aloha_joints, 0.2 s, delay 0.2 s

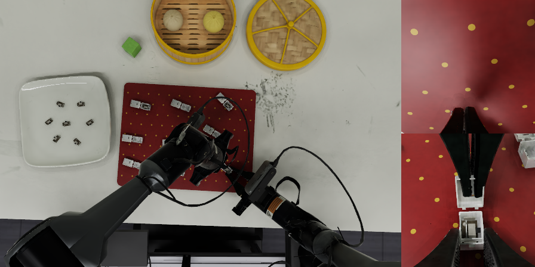R joints 34 101 -7 -19 -55 0, 199 -85 19, 47 67 -58, 81 -58 -1, 15. L joints -48 116 -79 -25 54 -88, 228 -45 34, -20 -31 -93, 83 -55 0, 0. Camera 267 6 696, 5 0 -100, 3 -100 1
[-0.829, 2.033, -1.386, -0.437, 0.949, -1.535, 0.00, 0.594, 1.768, -0.119, -0.324, -0.956, 0.002, 0.15]

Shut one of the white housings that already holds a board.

[-1.023, 2.068, -1.550, -0.099, 1.059, -1.932, 0.00, 0.585, 1.798, -0.113, -0.317, -0.992, -0.024, 0.06]
